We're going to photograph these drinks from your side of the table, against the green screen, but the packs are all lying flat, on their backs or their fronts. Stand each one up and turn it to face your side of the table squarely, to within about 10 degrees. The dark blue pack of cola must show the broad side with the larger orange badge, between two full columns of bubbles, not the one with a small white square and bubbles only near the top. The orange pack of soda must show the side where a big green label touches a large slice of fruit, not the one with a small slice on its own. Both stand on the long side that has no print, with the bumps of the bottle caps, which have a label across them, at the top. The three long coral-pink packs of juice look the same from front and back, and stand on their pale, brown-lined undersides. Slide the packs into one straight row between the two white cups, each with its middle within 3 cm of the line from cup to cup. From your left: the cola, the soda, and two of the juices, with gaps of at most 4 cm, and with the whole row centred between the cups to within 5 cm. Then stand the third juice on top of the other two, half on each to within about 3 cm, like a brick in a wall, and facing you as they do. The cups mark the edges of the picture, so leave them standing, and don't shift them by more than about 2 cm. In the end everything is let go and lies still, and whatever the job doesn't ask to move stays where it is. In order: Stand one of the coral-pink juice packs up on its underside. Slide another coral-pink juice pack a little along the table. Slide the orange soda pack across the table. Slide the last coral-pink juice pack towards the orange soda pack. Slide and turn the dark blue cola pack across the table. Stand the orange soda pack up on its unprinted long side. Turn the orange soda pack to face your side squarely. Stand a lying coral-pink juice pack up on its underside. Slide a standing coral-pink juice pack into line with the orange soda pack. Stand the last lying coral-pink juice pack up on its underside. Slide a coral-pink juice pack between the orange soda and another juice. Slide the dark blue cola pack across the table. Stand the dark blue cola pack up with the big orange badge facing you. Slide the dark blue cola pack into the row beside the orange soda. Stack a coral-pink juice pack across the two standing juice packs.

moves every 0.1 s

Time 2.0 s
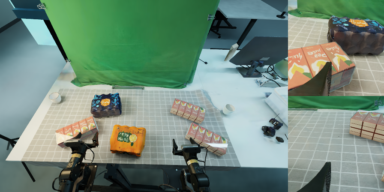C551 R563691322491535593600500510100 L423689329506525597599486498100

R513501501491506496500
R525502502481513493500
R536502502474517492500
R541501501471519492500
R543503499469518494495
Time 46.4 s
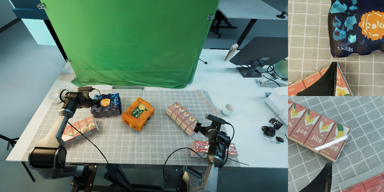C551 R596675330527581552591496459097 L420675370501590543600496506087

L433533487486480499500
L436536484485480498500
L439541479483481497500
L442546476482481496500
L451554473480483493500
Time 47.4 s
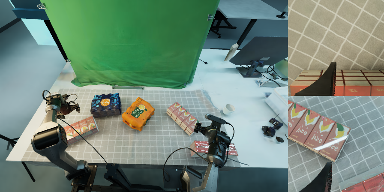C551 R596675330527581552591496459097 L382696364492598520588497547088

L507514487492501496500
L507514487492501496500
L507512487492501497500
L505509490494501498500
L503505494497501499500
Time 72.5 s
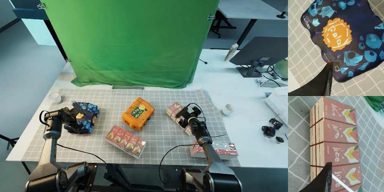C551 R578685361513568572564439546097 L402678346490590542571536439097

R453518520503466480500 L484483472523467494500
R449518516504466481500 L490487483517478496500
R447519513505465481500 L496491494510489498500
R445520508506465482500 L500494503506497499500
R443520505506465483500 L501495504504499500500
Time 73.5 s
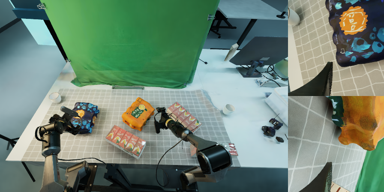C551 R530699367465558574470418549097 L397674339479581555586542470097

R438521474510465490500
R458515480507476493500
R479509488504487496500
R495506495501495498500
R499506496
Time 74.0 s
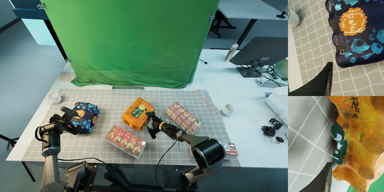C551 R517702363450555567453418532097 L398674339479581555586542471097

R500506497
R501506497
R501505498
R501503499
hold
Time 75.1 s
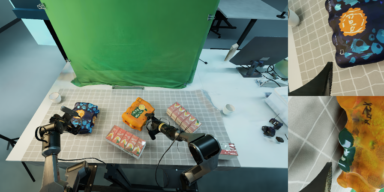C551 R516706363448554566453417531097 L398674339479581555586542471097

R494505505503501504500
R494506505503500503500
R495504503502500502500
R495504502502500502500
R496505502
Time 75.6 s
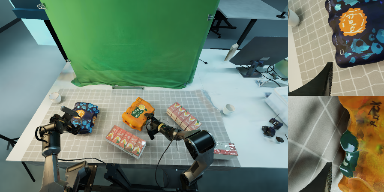C551 R515708364447550568457415529097 L398674339479581555586542471097

R496506501502500502500
R496508501
R497507500
R499507499
R499507498
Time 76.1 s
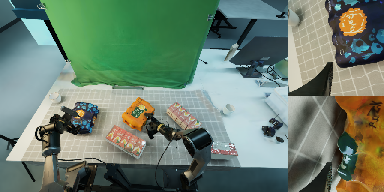C551 R514708366445546570460412526097 L398674339480581555586542471097

R499507498
R500507498
R500507498
R500507498
R500507498
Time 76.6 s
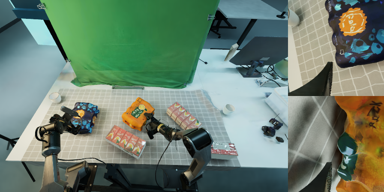C551 R513708366445546570460412526097 L398674339480581555586542471097

R500506498
R500506498
R500506498
R500506498
R500506498
R499504498501500502500
R498501499503500505500
R496501500504500507500
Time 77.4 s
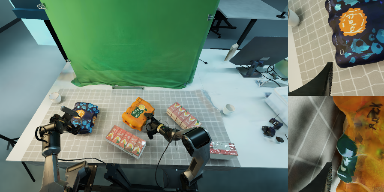C551 R513709366445543571463411525097 L398674339480581555586542471097

R495501502504499507500
R494501503504499505500
R493501504503499504500
R493500504503500503500
R492500505502500503500
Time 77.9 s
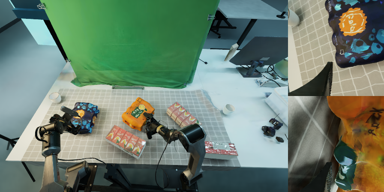C551 R511709367441534573471407520097 L398674339480581555586542471097

R493501504
R492500505
R490500505501499501500
R491500505
R493500503
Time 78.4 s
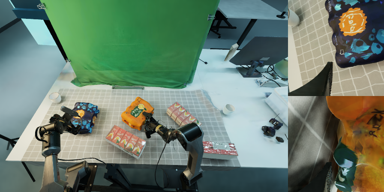C551 R509709368441532574473406519098 L398674339480581555586542471097

R495500502
R496500501
R496500501
R496500501
R496500501
R496500501
R496500501
R496500501
R496500501
R496499501
R496500501
R496500501
R496500501
R496500501
R496499501
R496500501
R496500501
R496500501500499499483
R496500501500499499483
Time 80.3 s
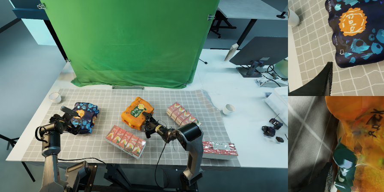C551 R509709369441532574473406519096 L398674339480581555586542471097

R496500501500499499484
R496500501500499499485
R496500501500499499486
R496501501
R496501501
R497500501
R496500501
R496501501
R496501501
R496500501
R496501501
R496501501
R496501500
R496501501
R496501501
R496500501
R497500501
R495496501500499500490
R494490502
R492485504
R490480505
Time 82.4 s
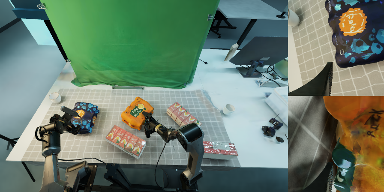C551 R509708369441533574471406520094 L398674339480581555586542471097

R487476507498499497490
R485472508496500495490
R481468509494502492490
R479466508493504490490
R478466510492501488490
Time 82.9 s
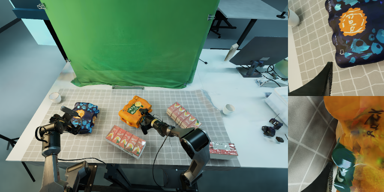C551 R504703371449549570459414531094 L398674339480581555586542471097

R478466513492498487490
R479466516493498486490
R485472511496499491490
R490478507499497497490
R488477510498495496490
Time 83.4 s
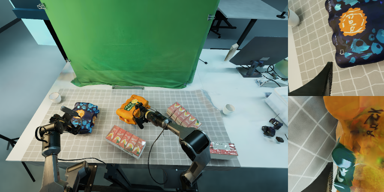C551 R499697375458566563445427540094 L398674339480581555586542471097

R483473514495493492490
R479470517493492488490
R477471517494494487490
R475471517495495486490
R475473516495497486490
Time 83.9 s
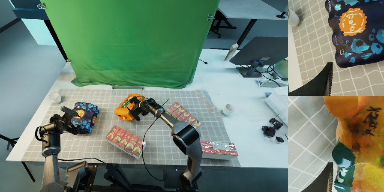C551 R493692380467581549431444546094 L398674339480581555586542471097

R474475516496498486490
R480479511499498492490
R486483507503498497490
R485482508506498503490
R480480510507498506490
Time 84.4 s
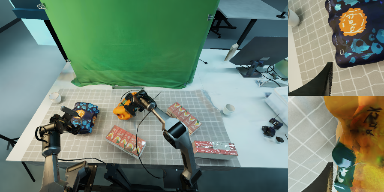C551 R488690384479589541424459550094 L398674339480581555586542471097

R476478513509498508514
R472476515510498511506
R473477515511498511505
R474480516511499512500
R476484515510500512500
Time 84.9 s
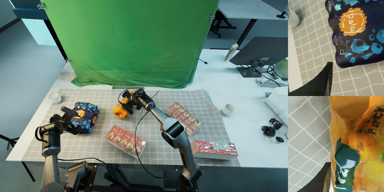C551 R482687387473585546424452545099 L398674339480581555586542471097

R479486513508500511500
R488484509506501509500
R492481508505501509500
R494481506505502508500
R495482506505502508500
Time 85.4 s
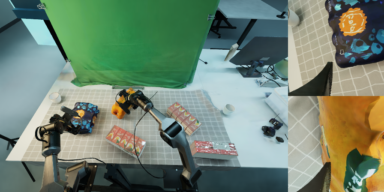C551 R476686390465579550429443541100 L398674339480581555586542471097

R496483506504502507500
R500485505503502505500
R500483505503502505500
R500483505503501505500
R500483505503501505500
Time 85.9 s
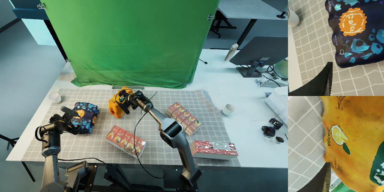C551 R475686389464579550429442541100 L398674339480581555586542471097

R500483505504502505500
R501483506504502504500
R502484505503501503500
R503487504502501502500
R502490503
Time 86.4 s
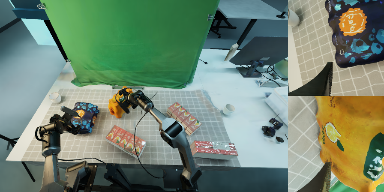C551 R475684391463577552432439541100 L398674339480581555586542471097

R501493501
R500497500
hold
hold
hold
R503490496 L508492520500502494500
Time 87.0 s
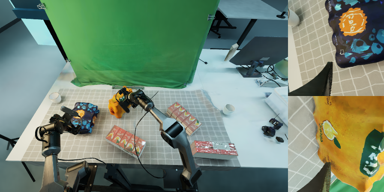C551 R475682391462576553432439540100 L398673339480581555586542470097

R506480492 L517484540500504489500
R510468486 L526480554500505485500
R513461482 L531482558499505483500
R529467490498506501500 L536487557498505483500
R543476500496511503500 L539491556497505483500
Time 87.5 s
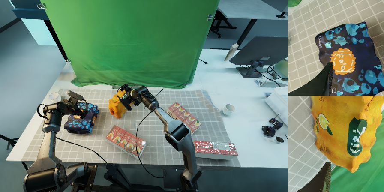C551 R479669387462575554433437540100 L408667359498583556589527464097

R558487508495517504500 L543494553496505483500
R567495511493520504500 L546497552495505483500
R568498508493521505500 L549501548494505484500
R567497506493522506500 L552504546494505485500
R567497501493522507500 L555507542493505485500
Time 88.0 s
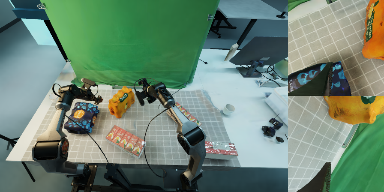C551 R509662391474576559454436561100 L429667382522584550590503456097

R567497499494522508500 L557509539492505486500
R567499494494523508500 L559511535492505486500
R566499491494523508500 L560513531492506487500
R565500486495524509500 L562516527491506488500
R564502483495524509500 L563517523491506488500
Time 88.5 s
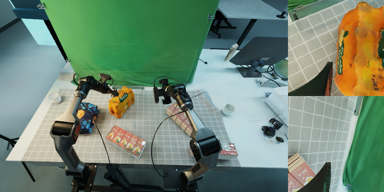C551 R537659387486577562484437576100 L453672396540583538585483450097

R563504478496525509500 L543512513493504492500
R562504476496525510500 L522506505496502495500
R560506472497525510500 L507501500
R559507470497526510500
R555509465498527511500
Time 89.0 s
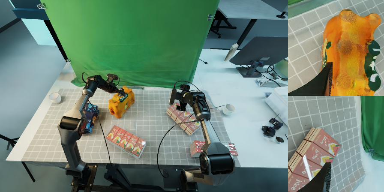C551 R561659376498578562516439577100 L462675398545583534582476449097

R554510463498527511500
R550513458499528512500
R547515456499528512500
R543518453500529512500
R541519451500530512500
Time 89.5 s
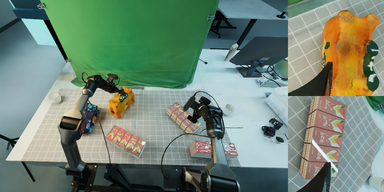C551 R583663358511579560554444563100 L462675398545583533582476448097

R536522448501531512500
R532525446502532512500
R527529445503533513500
R524531445503533513500
R514522464502522509500
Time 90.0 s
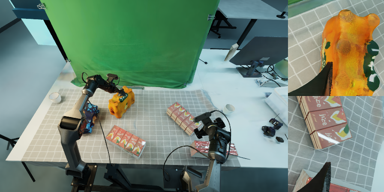C551 R596672332527580554585454525100 L462675398545583533582476448097

R505513483501511505500
R500506496500504503500
R499505500
R500505500
R500505500
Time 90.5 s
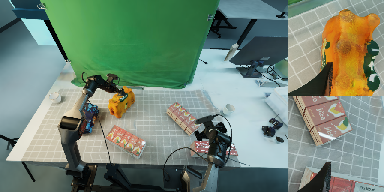C551 R597673330528580553588456519100 L462675398545583533582476448097

R500504500
R499503500
R500502501
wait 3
L501511503498501501500
L502520506496502502500
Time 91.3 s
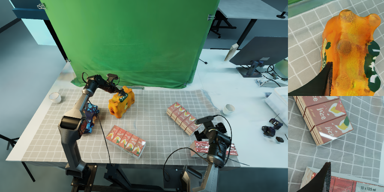C551 R597674330528580553588457519100 L462675399545583533582475449097

L502520505496502502500
L502520502496502502500
L502518500497503502500
L502512499498503502500
L502512499498502502500
